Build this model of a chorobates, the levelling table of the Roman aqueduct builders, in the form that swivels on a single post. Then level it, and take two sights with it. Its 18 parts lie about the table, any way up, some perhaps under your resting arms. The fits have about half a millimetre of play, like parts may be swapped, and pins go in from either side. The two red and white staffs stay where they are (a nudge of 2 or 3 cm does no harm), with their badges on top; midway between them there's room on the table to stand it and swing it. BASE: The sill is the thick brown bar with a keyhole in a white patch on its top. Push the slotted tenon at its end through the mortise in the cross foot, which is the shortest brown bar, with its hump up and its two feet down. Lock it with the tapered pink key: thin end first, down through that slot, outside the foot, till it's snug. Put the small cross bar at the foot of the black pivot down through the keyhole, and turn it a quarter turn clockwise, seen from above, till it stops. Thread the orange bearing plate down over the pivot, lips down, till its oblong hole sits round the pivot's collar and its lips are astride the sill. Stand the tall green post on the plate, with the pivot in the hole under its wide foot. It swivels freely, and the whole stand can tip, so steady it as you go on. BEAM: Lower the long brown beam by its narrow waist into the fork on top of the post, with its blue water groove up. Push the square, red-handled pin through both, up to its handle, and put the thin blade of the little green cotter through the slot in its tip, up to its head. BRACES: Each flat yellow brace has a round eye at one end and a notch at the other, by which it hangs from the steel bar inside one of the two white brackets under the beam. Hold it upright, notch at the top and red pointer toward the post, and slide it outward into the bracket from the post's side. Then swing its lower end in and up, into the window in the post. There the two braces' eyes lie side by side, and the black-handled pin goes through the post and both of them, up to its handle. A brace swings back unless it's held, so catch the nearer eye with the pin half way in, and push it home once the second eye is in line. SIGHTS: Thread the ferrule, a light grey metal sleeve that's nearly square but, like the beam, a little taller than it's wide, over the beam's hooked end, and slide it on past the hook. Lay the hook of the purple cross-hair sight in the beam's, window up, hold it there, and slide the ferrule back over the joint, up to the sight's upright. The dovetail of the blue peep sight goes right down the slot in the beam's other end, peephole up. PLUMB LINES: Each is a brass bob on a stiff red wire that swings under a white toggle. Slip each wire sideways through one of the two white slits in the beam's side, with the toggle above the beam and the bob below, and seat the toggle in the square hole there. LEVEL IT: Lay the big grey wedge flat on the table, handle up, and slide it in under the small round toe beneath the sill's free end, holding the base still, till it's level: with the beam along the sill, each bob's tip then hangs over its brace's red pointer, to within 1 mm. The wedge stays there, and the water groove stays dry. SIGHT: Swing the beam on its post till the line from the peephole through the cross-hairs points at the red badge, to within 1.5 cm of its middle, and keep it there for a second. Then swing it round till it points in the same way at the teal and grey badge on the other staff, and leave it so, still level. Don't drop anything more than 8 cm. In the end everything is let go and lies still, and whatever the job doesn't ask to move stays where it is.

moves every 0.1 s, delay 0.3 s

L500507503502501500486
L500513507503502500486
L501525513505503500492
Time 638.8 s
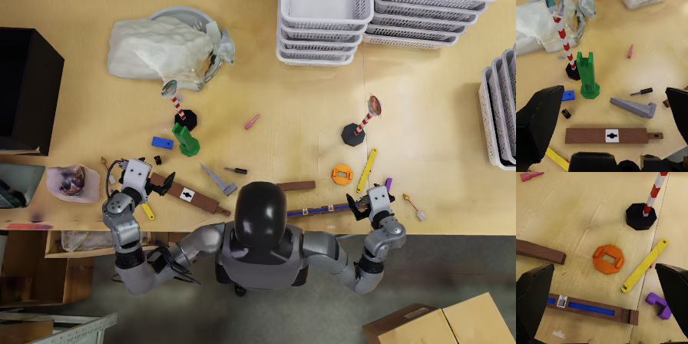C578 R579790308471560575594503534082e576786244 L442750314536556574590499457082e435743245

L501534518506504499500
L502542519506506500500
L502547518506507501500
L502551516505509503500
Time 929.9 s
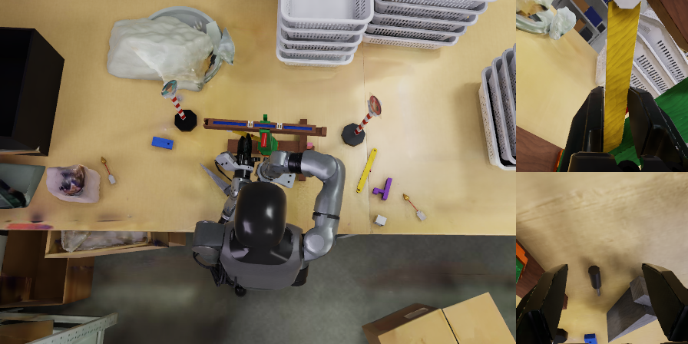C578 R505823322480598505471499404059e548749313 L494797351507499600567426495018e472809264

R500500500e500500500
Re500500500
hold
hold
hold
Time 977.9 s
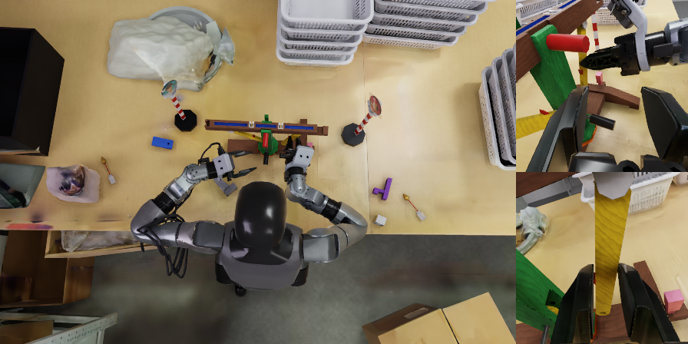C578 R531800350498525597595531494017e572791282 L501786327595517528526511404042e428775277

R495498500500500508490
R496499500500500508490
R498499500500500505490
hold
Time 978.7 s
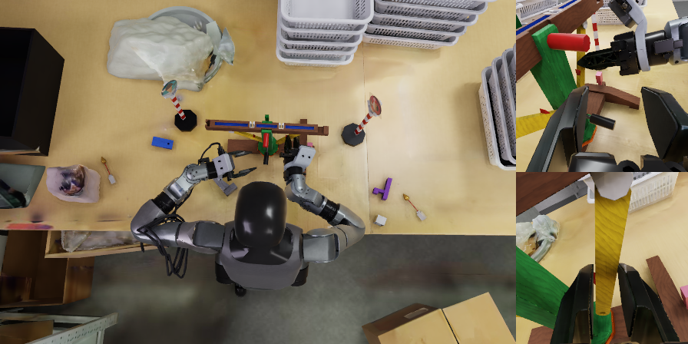C578 R530799351495524597590543494017e571792281 L501786327595517528526511404042e428775277

R497499500500500505490
R497499500500500505490
R496499500500499505490
R497499500500499505490
R497499500500500505490
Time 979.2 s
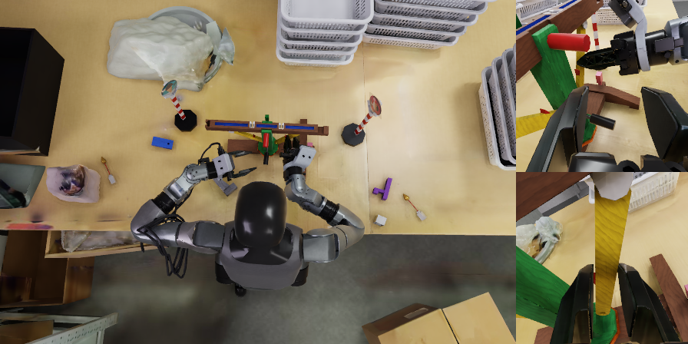C578 R529799351494524597588547494018e571793281 L501786327595517528526511404042e428775277

R496499500500500506490
R497499500500500504490
hold
hold
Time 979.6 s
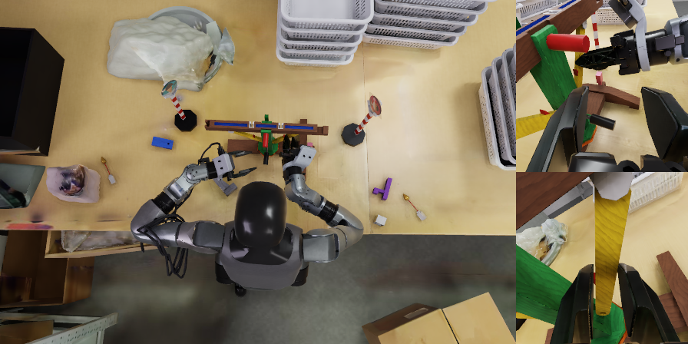C578 R528798351492523597585552495018e570794280 L501786327595517528526511404042e428775277

hold
R500500501501500500490
R500500501502501500490
hold
hold
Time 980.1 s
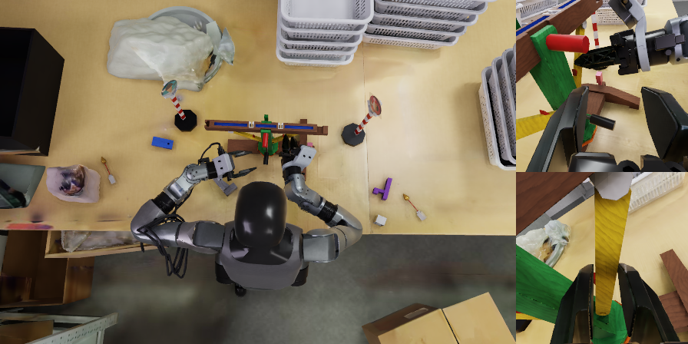C578 R527798351491523597584554495018e570794280 L501786327595517528526511404042e428775277

hold
hold
R499500500500500501490
R498499501500500503490
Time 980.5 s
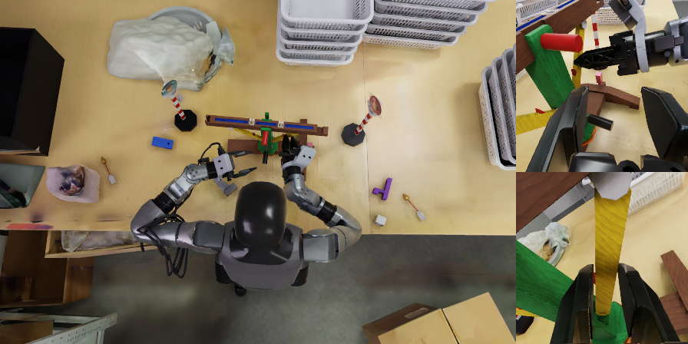C578 R527798351492521597584555495018e569794280 L501786327595517528526511404042e428775277

R498499501500500505490
R497498500500500506490
R498498500500500505490
R499498500
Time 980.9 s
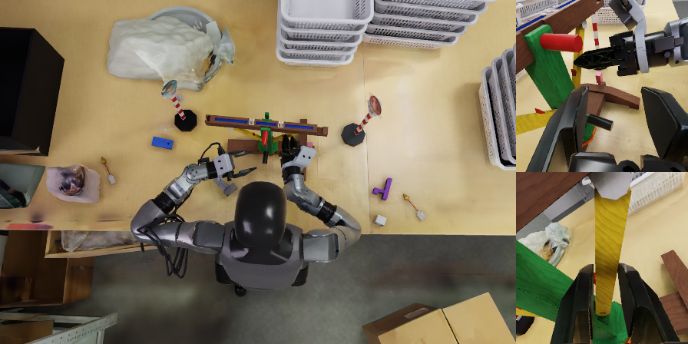C578 R527798351492521597583556495017e569795280 L501786327595517528526511404042e428775277

hold
hold
hold
R499499500500500502490
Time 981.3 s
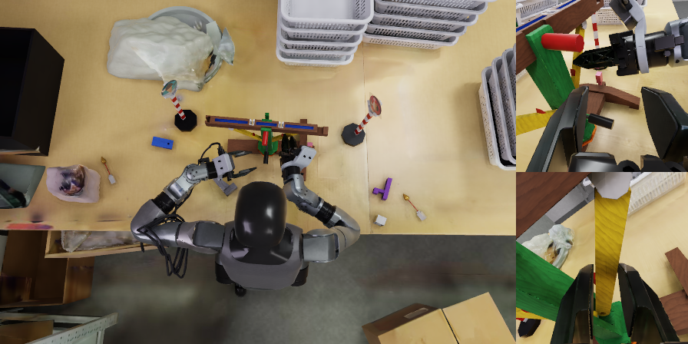C578 R527798351492521597581559495017e568795280 L501786327595517528526511404042e428775277

R498499500500501503490
R498498500500502504490
R498498500501502504490
R499499500501502504490
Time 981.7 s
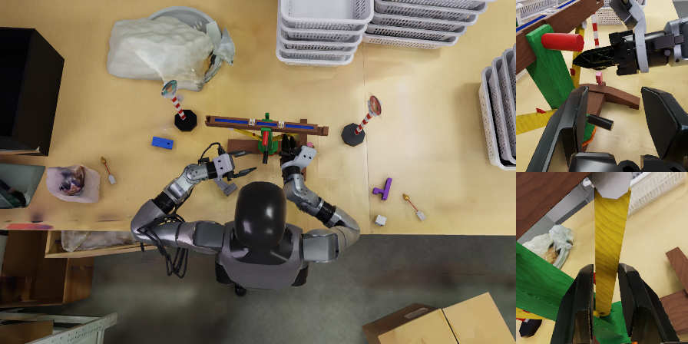C578 R527798351491521597580560494017e568795280 L501786327595517528526511404042e428775277

R499498500501502504490
R498498500501501503490
hold
hold
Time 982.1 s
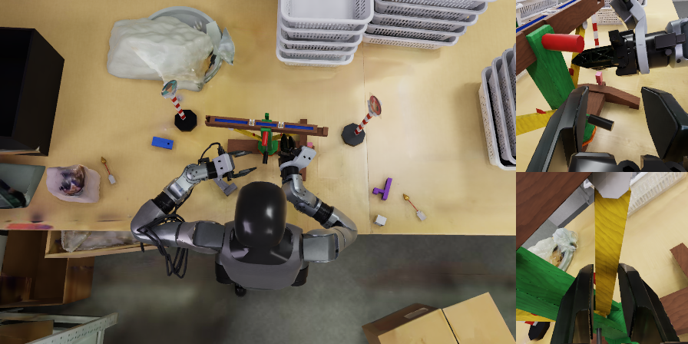C578 R526797351492520598576564493017e566797279 L501786327595517528526511404042e428775277

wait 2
L501502501500496499500
L502505501501493498500
L505510500501488496500
L506513499502484496500
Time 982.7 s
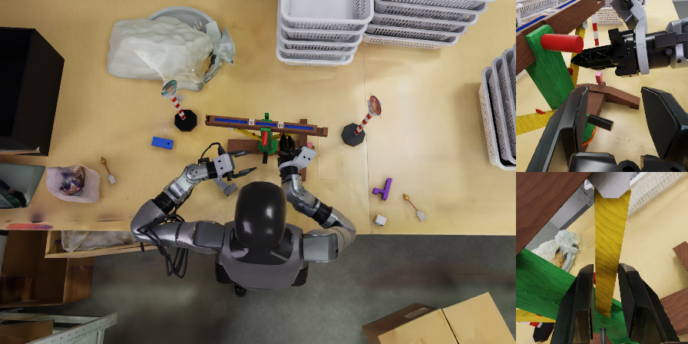C578 R525797351493519598575566493017e566797279 L501786327594517529527511404042e428775277

L508518499502478495500
L509521499503474495500
L510523499503472494500
L510525498503471495500
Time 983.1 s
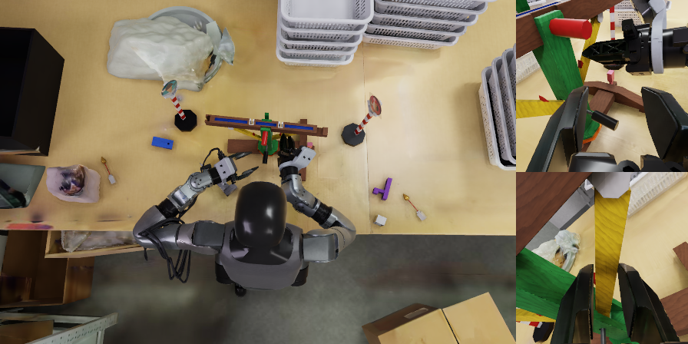C578 R525797351493519598575566493017e566797279 L502790328589512545544509411042e430780273

L510524497503473495500
L510524496503476496500
L509521496502480497500
L509517495502484498500
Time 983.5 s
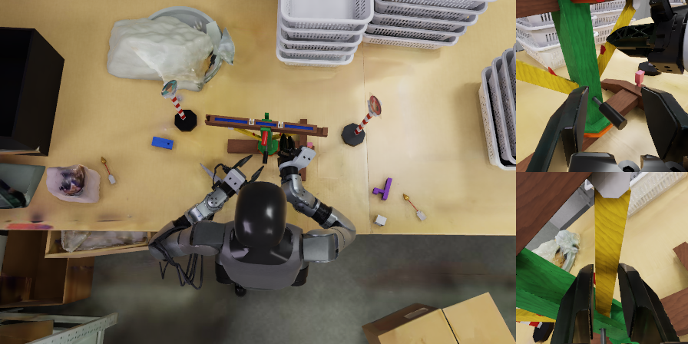C578 R525797351493519598575566493017e566797279 L504797330567504574574506433042e438793265

L508514495501486497500
L508513495501486497500
L508513495501486496500
Re500500500 L507508494501492498500e517506494
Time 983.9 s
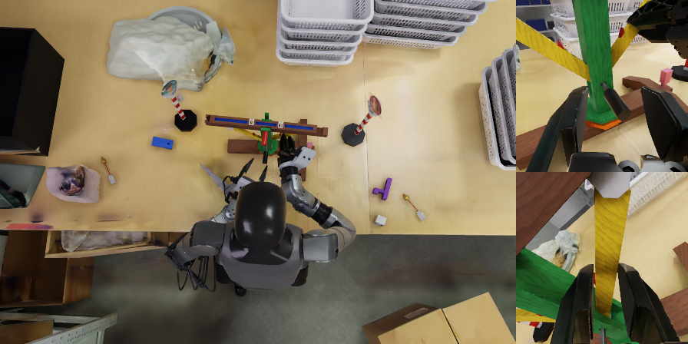C578 R525797351493519598575566493017e566797279 L506804330546499589589505454042e449802260

L508508494501493498500
Re500500500 L507503495501496498500e508503500
Re500500500 L507502495e503502504
Re500500500 L506498494e495500507
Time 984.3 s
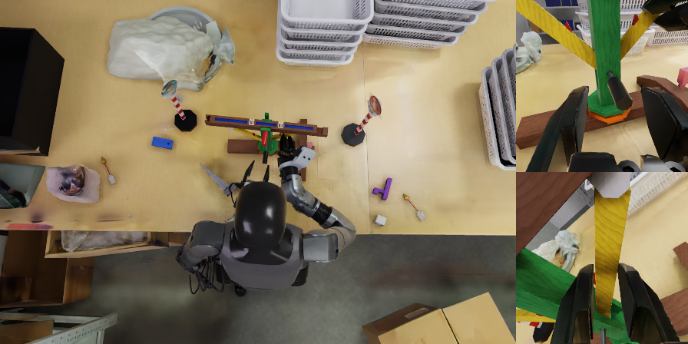C578 R525797351493519598575566493017e566797279 L506809331530497595595504470042e456805258

L507502494499498497500
Re500500500 L508502494499498496500e505502503
Re500500500 L508502495499499497500e503502505
L508503495500497497500
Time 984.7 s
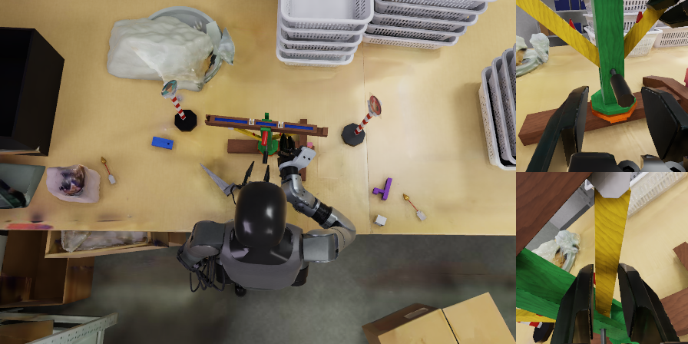C578 R525797351493519598575566493017e566797279 L506809331526495596597505474042e457805259

Re500500500 L507503494499498497500e505502504
L508504494499497497500
Re500500500 L507501495e503502504
L507503495499498497500
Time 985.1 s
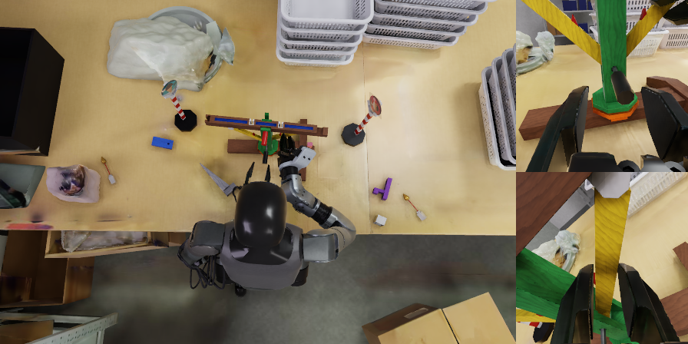C578 R525797351493519598575566493017e566797279 L507811331521495598598503480042e458806261

Re500500500 L507500495500499497500e503502505
L507502495499498497500
L508502495500499497500
L507502494
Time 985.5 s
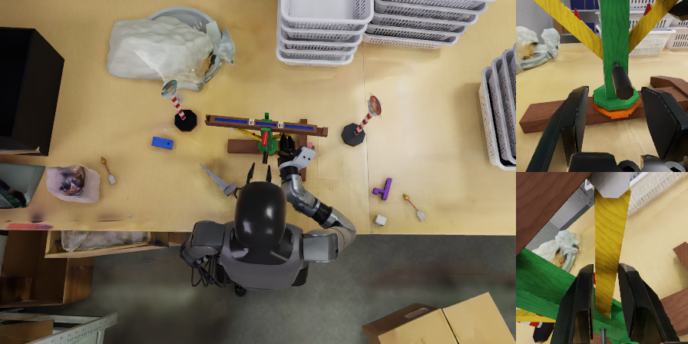C578 R525797351493519598575566493017e566797279 L507812331516494599599502484042e460807263

L507500494
L507498495
L507498495
L507497495
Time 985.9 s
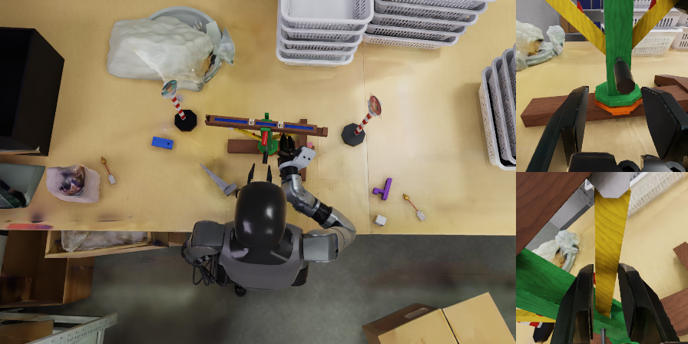C578 R525797351493519598575566493017e566797279 L507813331513494599599501487042e461807264

L507497495
L507497495
L508497495
L508497495
L507497495
L507497495
L507497495
L507497495
L507497495
L507497495
L507497495
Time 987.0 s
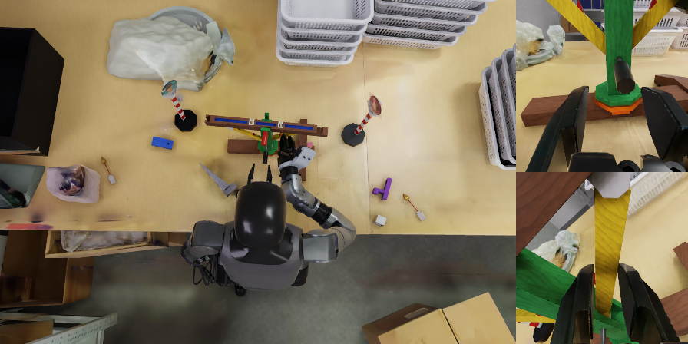C578 R525797351493519598575566493017e566797279 L507813331513494599599501487042e461807264

L506497496
L504498497
L502499498
hold
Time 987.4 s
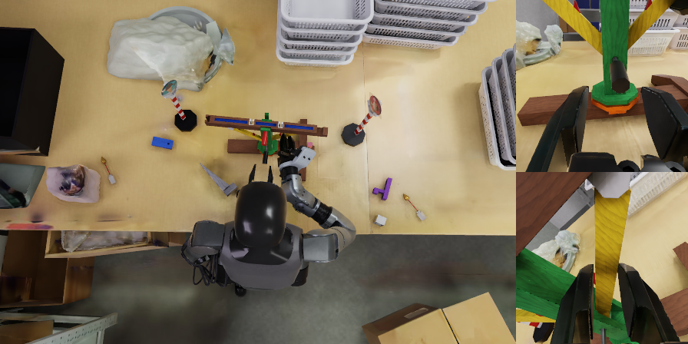C578 R525797351493519598575566493017e566797279 L508813330514494599599500486042e461807264

hold
hold
hold
hold
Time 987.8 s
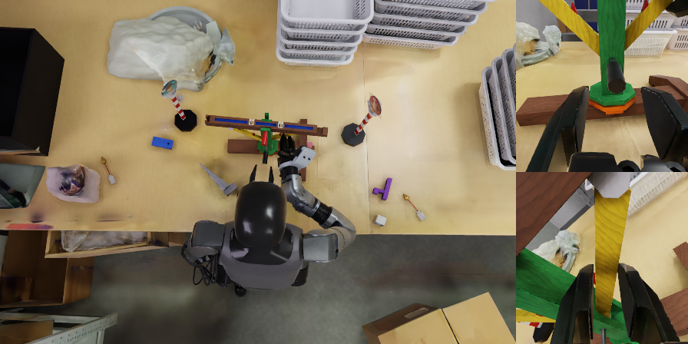C578 R525797351493519598575566493017e566797279 L508813330514494599599500486042e461807264

hold
hold
hold
hold
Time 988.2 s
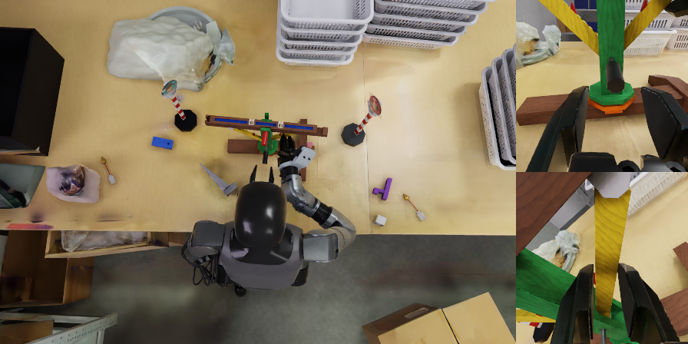C578 R525797351493519598575566493017e566797279 L509813329514494599599500486042e461807263

hold
hold
hold
hold
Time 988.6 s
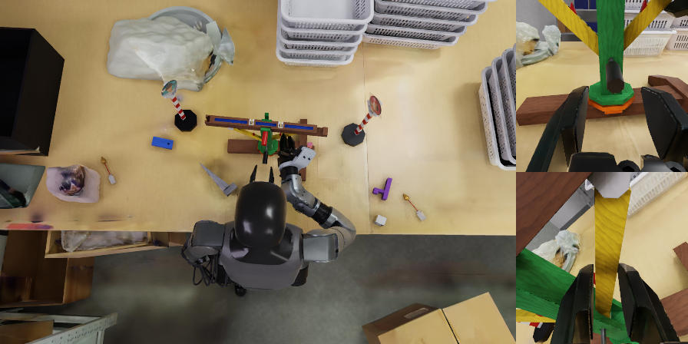C578 R525797351493519598575566493017e566797279 L509813329514494599599500486042e461807263

hold
hold
hold
hold
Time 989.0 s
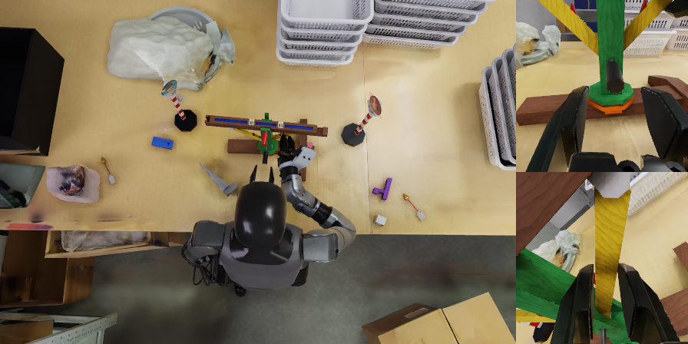C578 R525797351493519598575566493017e566797279 L509813329514494599599500486042e462808264

hold
L501500508499499501500
L503500515
L503501518
L501504517
L500505514
L500504513
L500504509
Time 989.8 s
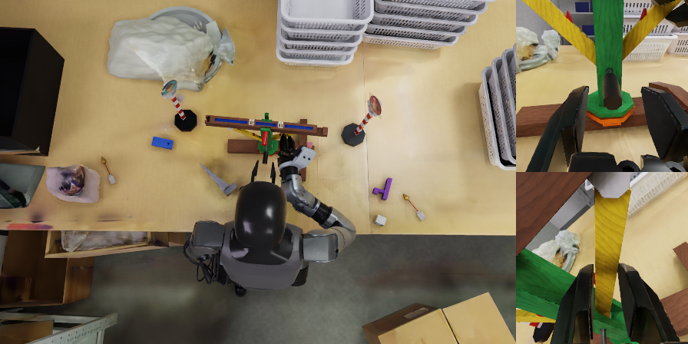C578 R525797351493519598575566493017e566797279 L510811333514493599599500486042e463808266

L499504505
L499504502
L499503502
L499503502
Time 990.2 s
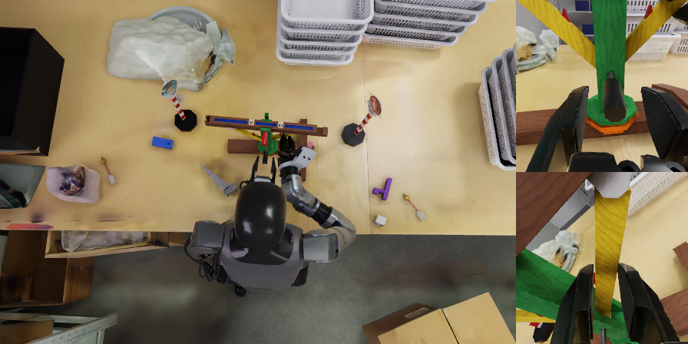C578 R525797351493519598575566493017e566797279 L510811337513493599599500487042e464808268

L499503502
L499503502
L499503502
L499502501
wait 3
L500501501500499501495
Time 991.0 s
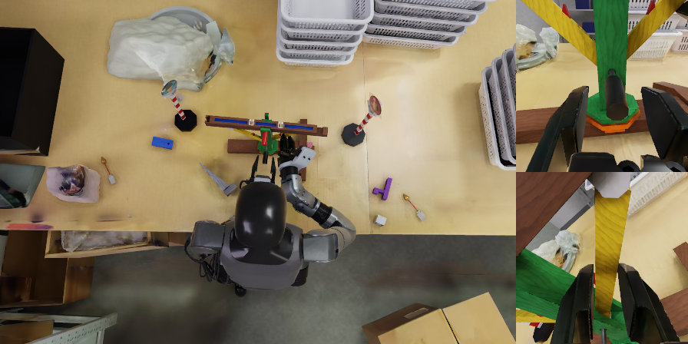C578 R525797351493519598575566493017e566797279 L510812337513494599599500487042e464808268

L500501501500499501495
L500501500500499500495
L500500500500500500495
L500499500500500499495
L500499500500500499495
L500498500500500499495
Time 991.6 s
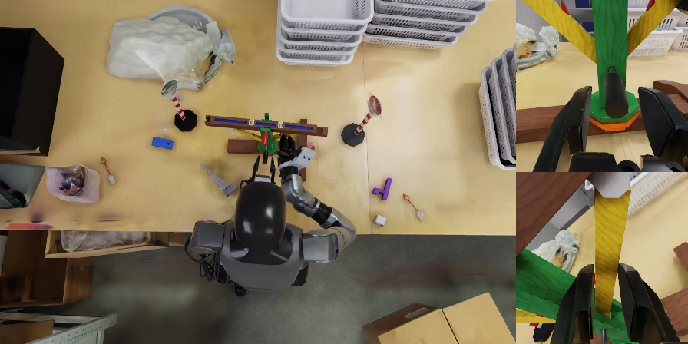C578 R525797351493519598575566493017e566797279 L510813337513495599599501487036e464809269

L500498500500500500495
L500498500501499500495
L499499500501499500495
L500499500500500499495
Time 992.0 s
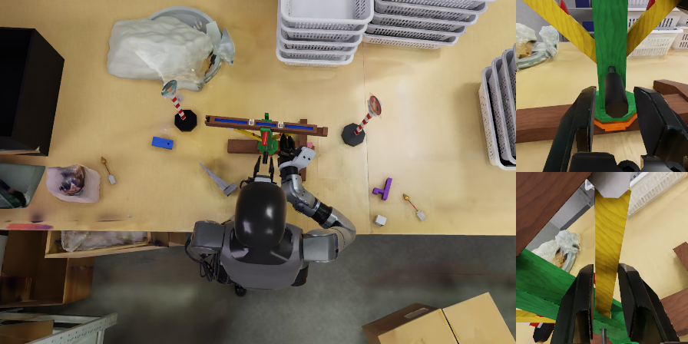C578 R525797351493519598575566493017e566797279 L510813337513495599599501487029e464809269

L500499500500500499495
L500499500500500499495
L500498500501500499495
L500498500500500499495
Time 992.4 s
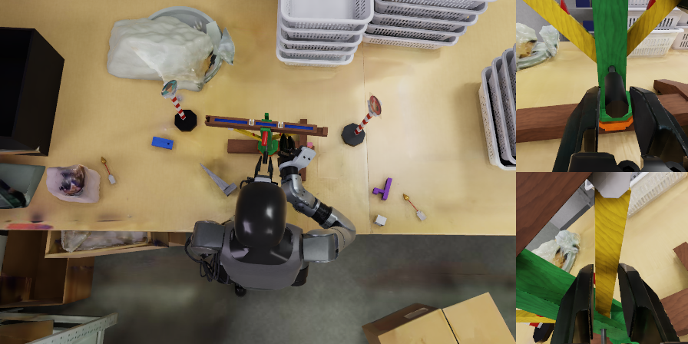C578 R525797351493519598575566493017e566797279 L510813337513495599599501487022e464809269

L500498500500500499495
L500499500500500500495
L500499500501500500495
L501499499501500500495
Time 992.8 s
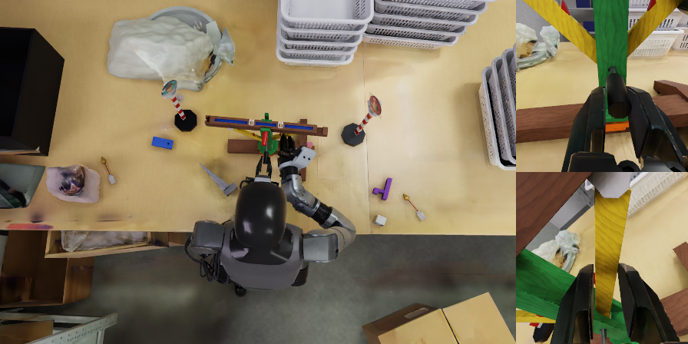C578 R525797351493519598575566493017e566797279 L510813337513495599599501487016e464809269

L501499499500500500508
hold
hold
hold
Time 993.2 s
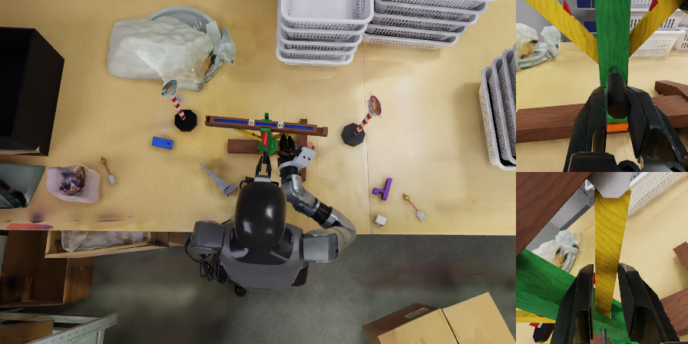C578 R525797351493519598575566493017e566797279 L510813337512495599599501488015e464809269

hold
hold
R499500499499500500490
hold
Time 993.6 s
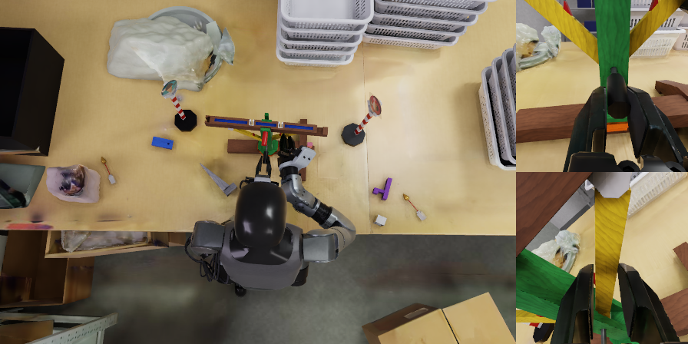C578 R525797351493519598575566493017e566797279 L510813337512495599599501488015e464809269

hold
hold
hold
L500499500498499498500
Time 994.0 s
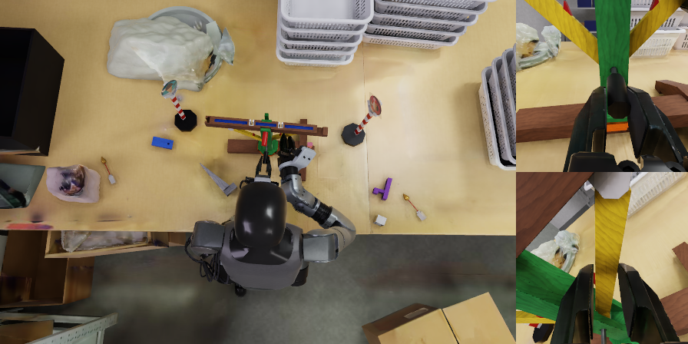C578 R525797351493519598575566492017e566797279 L510813337512495599599501488015e465809268

L500498500496499496500
L501497500495498495500
L501497500494498495500
L501498503496498497500
L501499505
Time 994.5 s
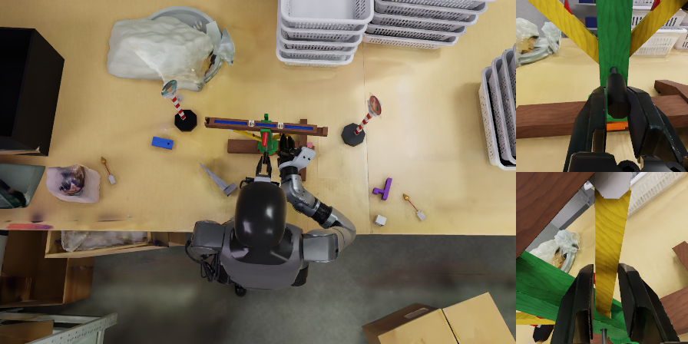C578 R525797351493520598575566492017e566797279 L510812337511498599599498489015e465809268

L501500506
L501500506
L501500504
L500500503
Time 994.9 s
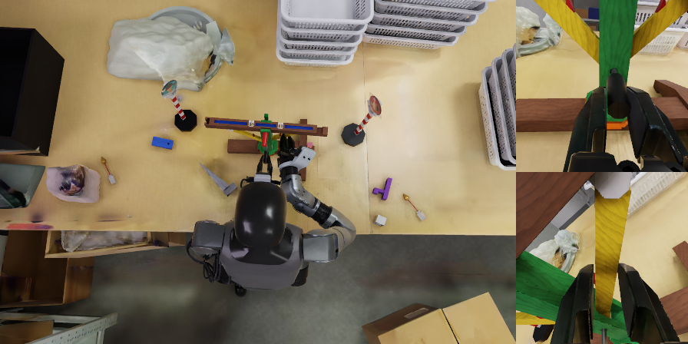C578 R525797351493520598575566492017e566797279 L510812338509502600599494492015e466809268

hold
hold
R500500500500500500518
R500500500500500500518
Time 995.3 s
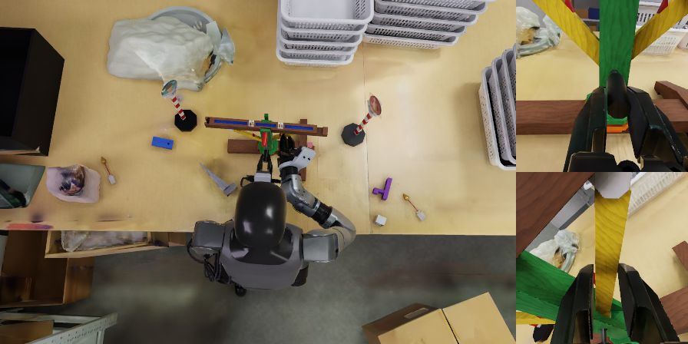C578 R525797351493520598575566492017e566797279 L510812339509502600599494492015e467809268

R500500500500500500514
hold
hold
hold
L500500500500500500516
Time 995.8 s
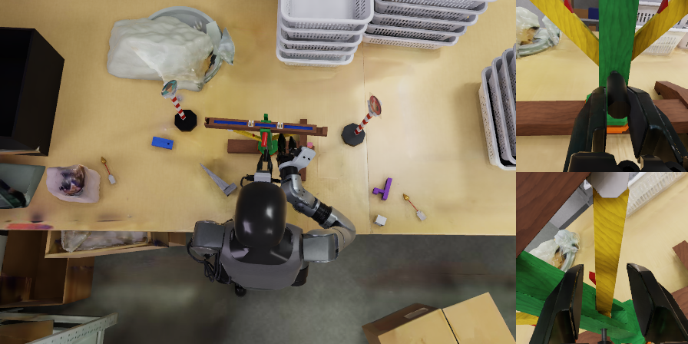C578 R525797351493520598575566492034e566797279 L510812339509502600599494491015e467809269

L500499500500500500515
L499500500500500500509
hold
hold
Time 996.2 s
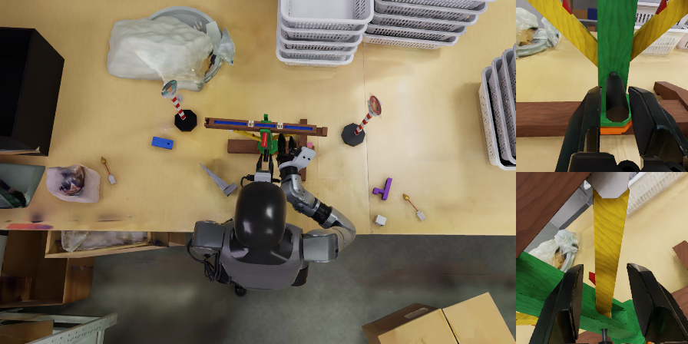C578 R525797351493520598575566492034e566797279 L510812339509502600599494491025e467809269

hold
hold
L499500495
L499500490
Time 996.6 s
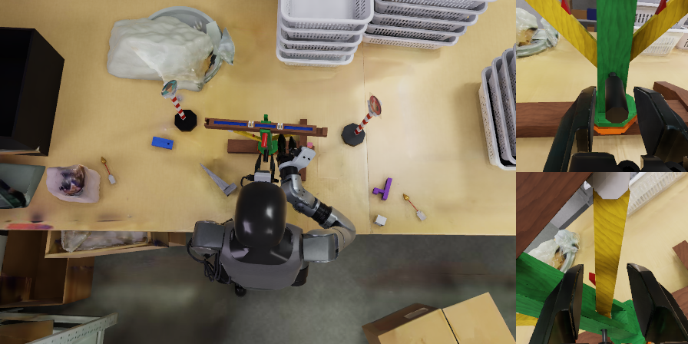C578 R525797351493520598575566492034e566797279 L510812339510502600599494490030e467809268

L499500487
L500498486
Re500500500 L500498491e497499497
L500498491
Re500500500 L500499494e496500502
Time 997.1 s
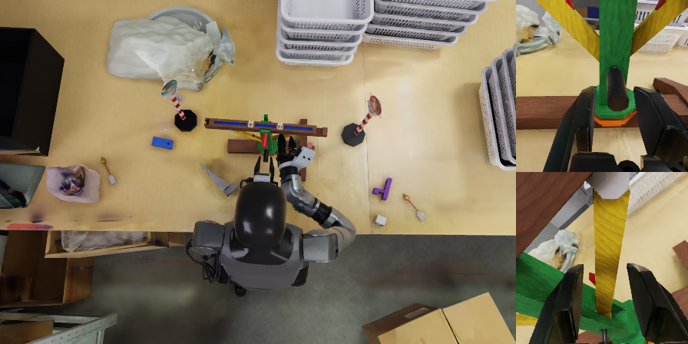C578 R525797351493520598575566492034e566797279 L510813336509503600599494491030e466809267

L500499493
Re500500500 L501499495e497500503
L501500494
Re500500500 L500500495e497500504
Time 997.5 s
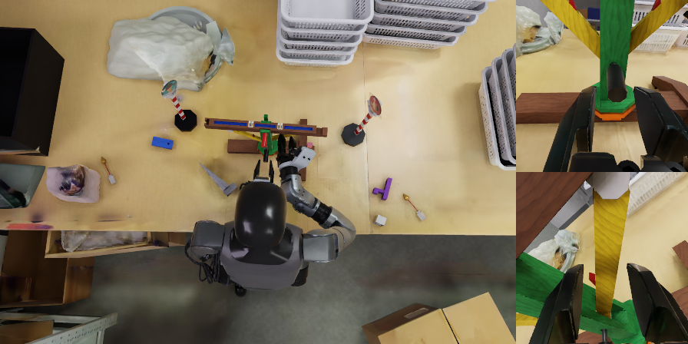C578 R525797351493520598575566492034e566797279 L510812334509502600599494491030e464808266

L500500494
Re500500500 L500500495e497500504
L500500494
Re500500500 L500500495e497500504
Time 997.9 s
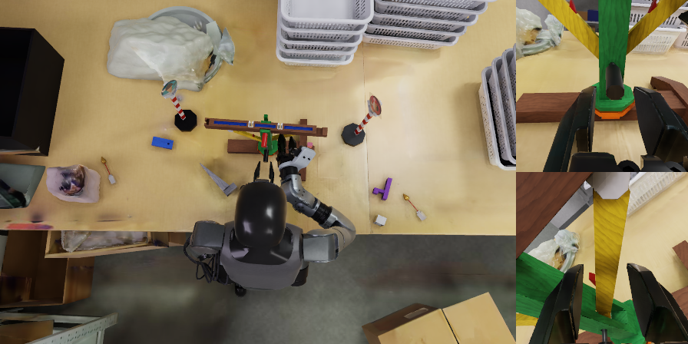C578 R525797351493520598575566492034e566797279 L510812332509501600599495491030e463808267

Re500500500 L501500496e497500506
L500501495
L500501495
L500501496
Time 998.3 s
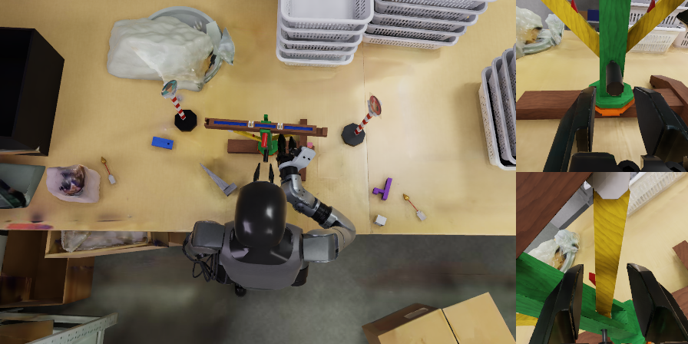C578 R525797351493520598575566492034e566797279 L510812331509501600599494491030e462808268

hold
hold
hold
L499500499500499500470
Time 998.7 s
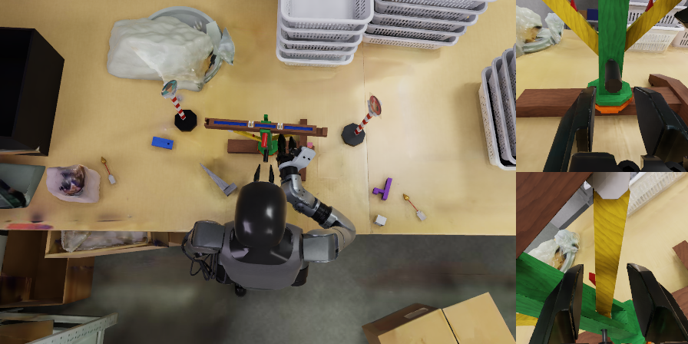C578 R525797351493520598575566492034e566797279 L510812330510502600599494490030e462808269

L500500499500499500470
L500500500500500500484
hold
hold
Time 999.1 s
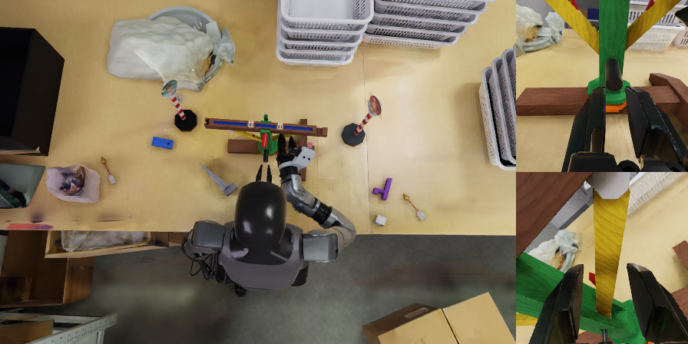C578 R525797351493520598575566492034e566797279 L510812330509502600599494491008e462808269

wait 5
L500500503
L501500506
L501500508
L500501509
L501501509
L501501509
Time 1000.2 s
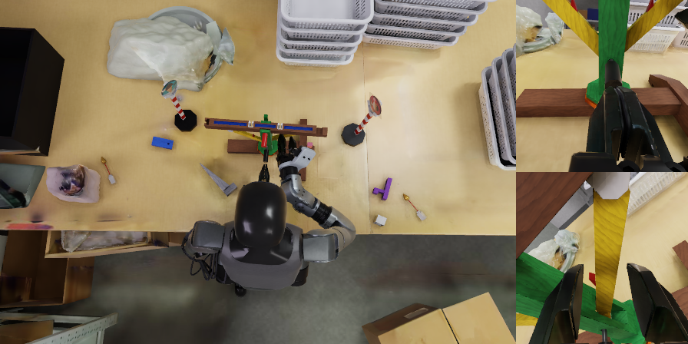C578 R525797351493520598575566492034e566797279 L510812331509502600599493491000e462808269

L501501510
L500502510
L500502507
L500501504
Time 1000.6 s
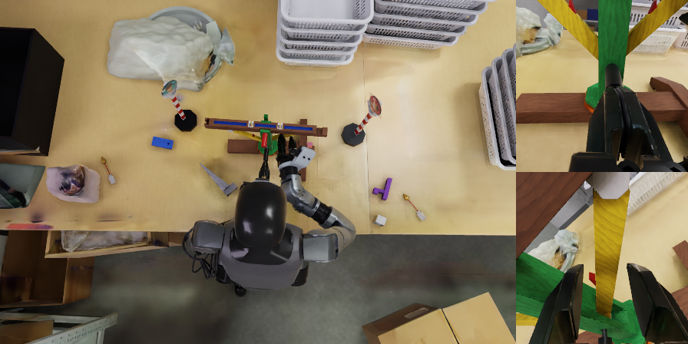C578 R525797351493520598575566492034e566797279 L510812333509502600599493491000e462808271

L500500502
hold
hold
hold
